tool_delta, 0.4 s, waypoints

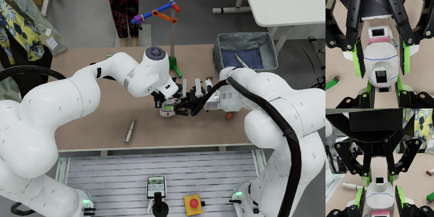R 7 975 529, -100 -1 -3, -3 0 100, 54. L -27 980 527, 2 100 1, 3 1 -100, 35. Camera 1093, -1 89 45, 100 1 0

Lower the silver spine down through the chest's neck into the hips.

R492508399495491508493 L499500450500500500499
